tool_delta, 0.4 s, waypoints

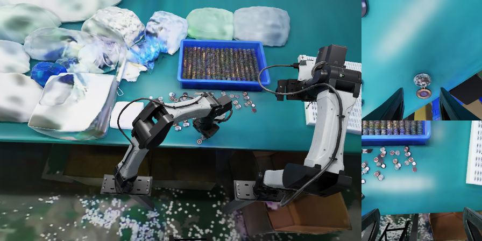R 384 596 436, 4 87 49, 100 -1 -6, 98. L 98 867 409, -1 100 -1, 69 0 -72, 43. Camera 906, -1 88 48, 100 1 0

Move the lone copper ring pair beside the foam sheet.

L500502511499502493499
